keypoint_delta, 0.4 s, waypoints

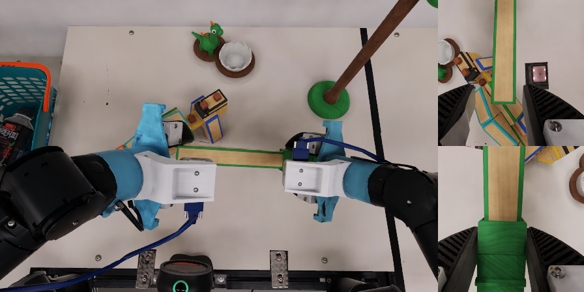R 136 564 135, -41 83 37, 6 -38 92, 40. L -58 472 119, 35 87 35, -9 40 -91, 47. Camera 690, 0 96 28, 100 0 0

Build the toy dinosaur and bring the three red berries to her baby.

R499498501503483541498513466 L513545517498503491500502500
